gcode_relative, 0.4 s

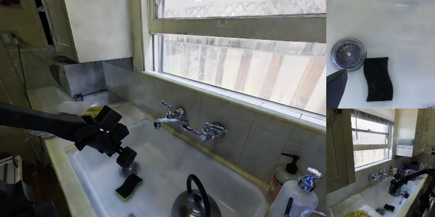R 327 26 65, 57 8 -81, 14 -99 0, 85. Camera 131 -401 503, 61 65 -46, 73 -68 2

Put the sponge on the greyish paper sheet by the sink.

G91 G1 X13.1 Y4.2 Z-57.7 A-0.4 B1.4 C3.9 S85.7
